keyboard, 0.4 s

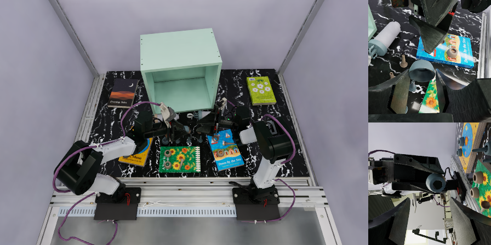R 49 788 448, -98 3 19, 1 100 -8, 57. L -20 798 431, 94 18 30, 34 -19 -92, 37. Camera 957, -2 86 51, 100 2 0

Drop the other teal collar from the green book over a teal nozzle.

L> d1 r3 w2 i5 e5 l3 x13
